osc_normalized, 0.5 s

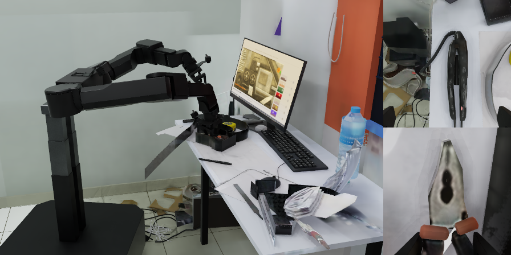R 559 96 31, 14 17 -98, 54 81 22, 41. L 484 380 202, 50 23 -84, 36 -93 -4, 84. Camera 660 -1700 725, -10 93 -34, 99 11 0

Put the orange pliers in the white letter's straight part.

[0.003, 0.000, -0.004, -0.004, -0.002, 0.000, -0.12, 0.000, 0.000, 0.000, 0.000, 0.000, 0.000, -0.69]
